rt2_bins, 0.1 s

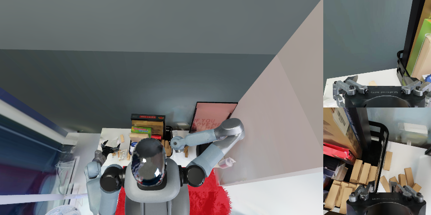R 300 -148 162, 30 2 -96, 16 -99 2, 31. L 300 334 225, 79 -21 -57, -26 -97 -1, 104. Camera -89 -50 1445, 50 0 -87, -2 -100 -1

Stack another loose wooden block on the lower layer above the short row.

0 124 125 125 127 129 130 179 128 128 128 128 128 128 0
